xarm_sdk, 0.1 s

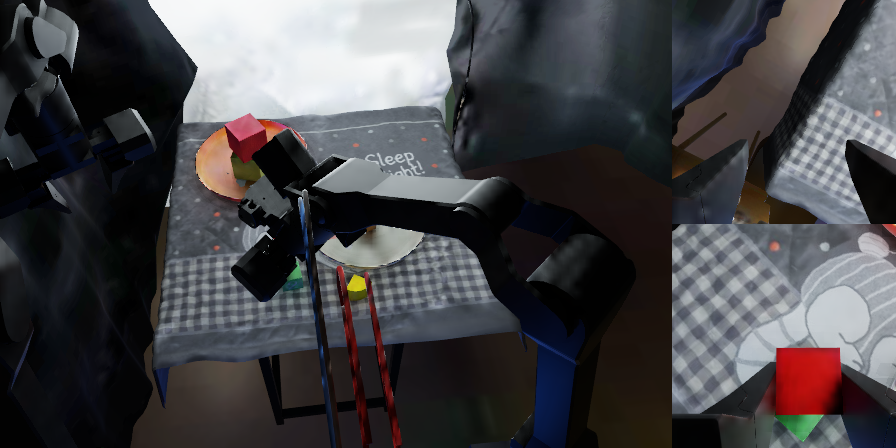R 340 45 68, 34 38 -86, 75 -66 1, 25. L 357 270 196, 13 7 -99, 49 -87 0, 52. Camera -128 -1 710, 62 -5 -78, -9 -100 -1
right.set_servo_cartesian([340.3, 45.2, 68.4, 179.6, -31.0, 49.0])
right.set_gripper_position(250)
left.set_servo_cartesian([356.6, 269.5, 195.9, 180.0, -8.5, 29.6])
left.set_gripper_position(518)

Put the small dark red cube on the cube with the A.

right.set_servo_cartesian([379.5, -58.6, 72.1, 179.9, -30.9, 28.5])
right.set_gripper_position(151)
left.set_servo_cartesian([356.3, 269.7, 195.7, 180.1, -8.5, 29.5])
left.set_gripper_position(525)
